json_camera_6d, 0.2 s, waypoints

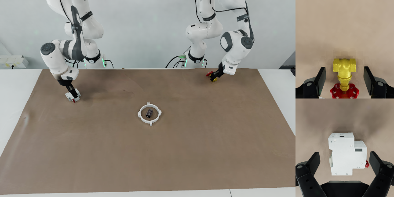R -470 -35 1050, -2 57 82, 62 65 -44, 87. L 469 -143 1159, -11 43 90, -87 40 -30, 64. Camera 885, 2 -58 -82
{"right": {"position": [-0.470, -0.035, 1.050], "rotation": [0.783, -0.505, 0.363, 0.621, 0.650, -0.437], "gripper": 0.087}, "left": {"position": [0.469, -0.143, 1.159], "rotation": [0.488, 0.811, -0.324, -0.866, 0.401, -0.299], "gripper": 0.064}}

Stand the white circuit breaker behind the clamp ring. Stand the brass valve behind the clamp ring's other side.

{"right": {"position": [-0.469, -0.022, 1.062], "rotation": [0.783, -0.500, 0.372, 0.622, 0.643, -0.446], "gripper": 0.087}, "left": {"position": [0.467, -0.136, 1.170], "rotation": [0.487, 0.813, -0.320, -0.865, 0.399, -0.304], "gripper": 0.064}}
